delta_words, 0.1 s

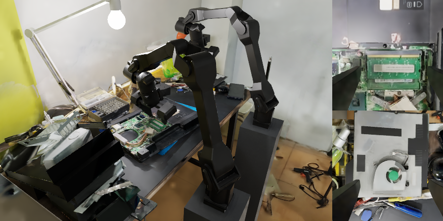R 169 460 1233, 24 93 28, 81 -3 -59, 79. L -33 533 837, 21 96 21, 71 0 -71, 75. Camera 594, 0 51 86, 100 0 0

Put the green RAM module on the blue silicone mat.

R right 0 open 1 L right 1 down 5 tipaway 0 open 1
